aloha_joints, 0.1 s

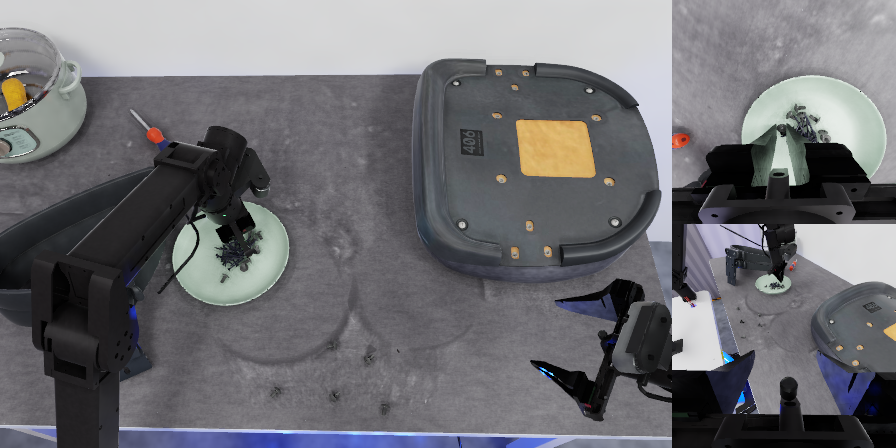R joints -30 70 53 -73 -55 -89, 228 -274 183, 42 71 -57, 86 -50 1, 87. L joints -15 130 107 -56 0 45, 467 180 35, 19 -5 -98, -85 -50 -14, 13. Camera 11 -17 850, 49 3 -87, 2 -100 -2
[-0.270, 2.266, 1.866, -0.975, 0.006, 0.785, 0.15, -0.521, 1.216, 0.931, -1.273, -0.963, -1.556, 1.00]

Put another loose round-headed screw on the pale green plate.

[-0.270, 2.263, 1.866, -0.972, 0.009, 0.784, 0.00, -0.521, 1.216, 0.931, -1.273, -0.963, -1.556, 1.00]
